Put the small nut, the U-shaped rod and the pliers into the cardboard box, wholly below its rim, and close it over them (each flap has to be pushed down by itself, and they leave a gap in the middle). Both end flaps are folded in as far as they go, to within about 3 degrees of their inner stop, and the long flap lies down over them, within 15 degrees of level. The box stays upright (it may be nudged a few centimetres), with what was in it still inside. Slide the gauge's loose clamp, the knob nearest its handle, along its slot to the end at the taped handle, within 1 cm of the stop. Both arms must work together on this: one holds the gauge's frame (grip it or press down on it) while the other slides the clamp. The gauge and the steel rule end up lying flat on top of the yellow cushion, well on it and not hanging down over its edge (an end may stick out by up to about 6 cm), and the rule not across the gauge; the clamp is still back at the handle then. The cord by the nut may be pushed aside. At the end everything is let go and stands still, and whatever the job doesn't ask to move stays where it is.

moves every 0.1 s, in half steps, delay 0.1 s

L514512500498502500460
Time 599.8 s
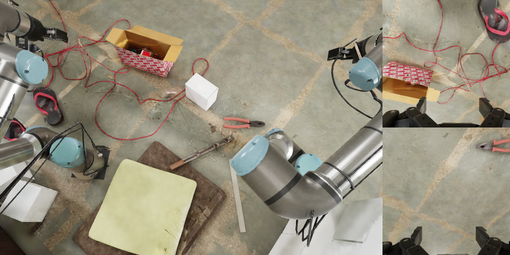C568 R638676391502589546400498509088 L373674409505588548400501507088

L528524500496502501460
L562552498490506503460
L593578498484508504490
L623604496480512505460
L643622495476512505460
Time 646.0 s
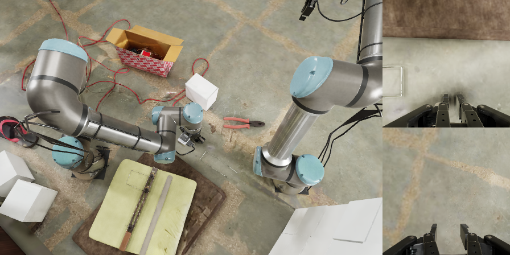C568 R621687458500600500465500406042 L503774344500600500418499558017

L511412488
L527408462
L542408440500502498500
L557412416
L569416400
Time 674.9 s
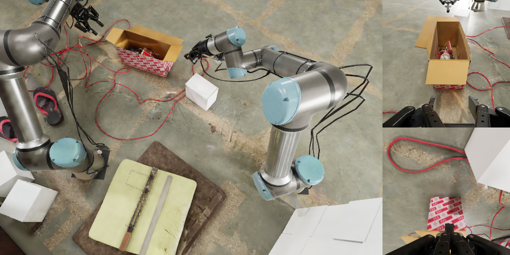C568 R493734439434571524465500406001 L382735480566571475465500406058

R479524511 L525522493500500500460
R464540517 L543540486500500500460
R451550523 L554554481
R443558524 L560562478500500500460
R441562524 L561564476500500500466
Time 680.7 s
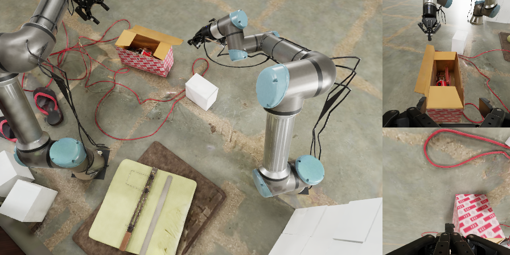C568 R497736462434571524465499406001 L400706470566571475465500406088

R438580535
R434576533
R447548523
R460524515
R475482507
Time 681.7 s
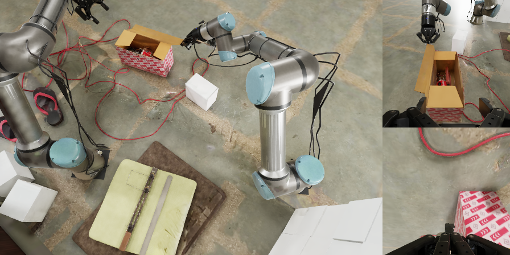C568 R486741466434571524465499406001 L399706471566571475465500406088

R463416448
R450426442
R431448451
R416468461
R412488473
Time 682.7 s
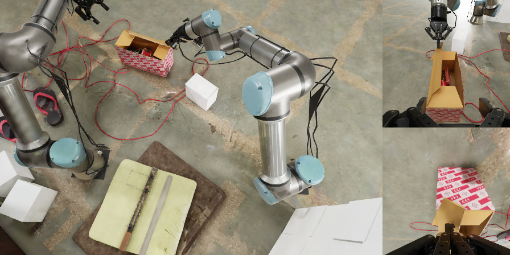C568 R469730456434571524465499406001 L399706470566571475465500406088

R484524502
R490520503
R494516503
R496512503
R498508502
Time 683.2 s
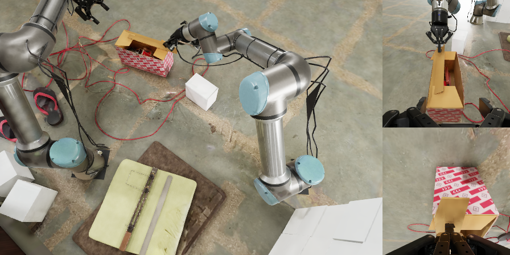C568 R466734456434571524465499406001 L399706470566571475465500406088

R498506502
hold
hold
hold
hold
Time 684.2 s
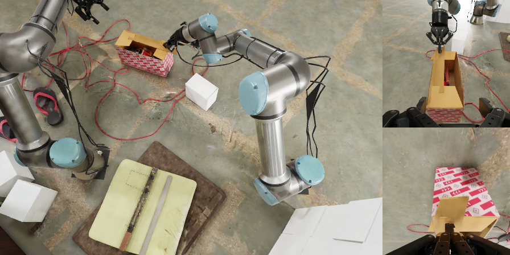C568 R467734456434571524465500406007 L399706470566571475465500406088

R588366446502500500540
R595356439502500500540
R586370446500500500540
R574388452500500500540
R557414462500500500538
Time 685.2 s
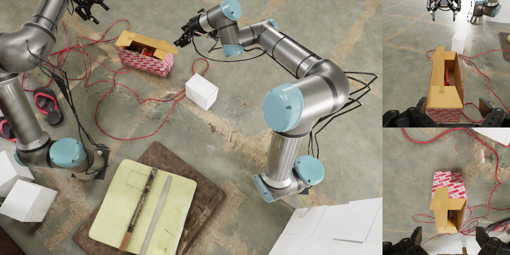C568 R484707445434571524465500406088 L399706470566571475465500406088

R506492497
R504494497
R502496500
hold
hold
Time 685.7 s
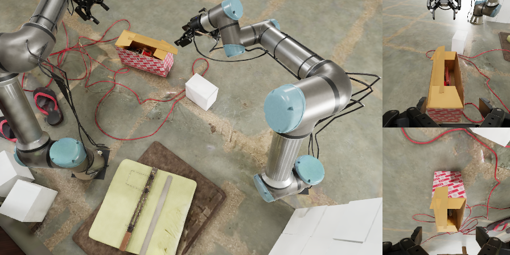C568 R485706444434571525465500406088 L399706470566571475465500406088

hold
hold
hold
hold
hold
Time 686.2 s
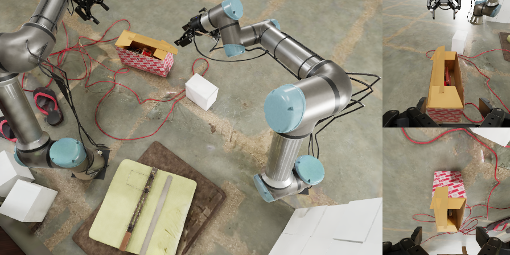C568 R485706444434571525465500406088 L399706470566571475465500406088

hold
hold
hold
hold
hold
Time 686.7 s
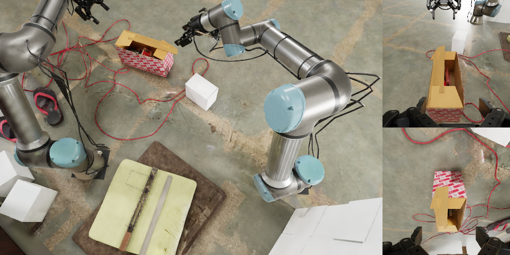C568 R485706444434571525465500406088 L399706470566571475465500406088

hold
hold
hold
hold
hold
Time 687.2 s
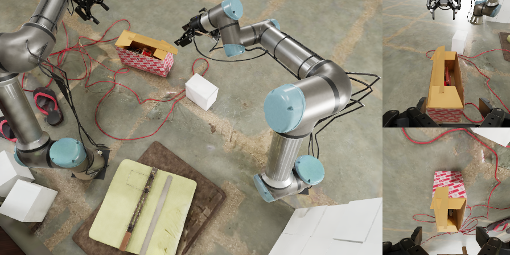C568 R485706444434571525465500406088 L399706470566571475465500406088

done
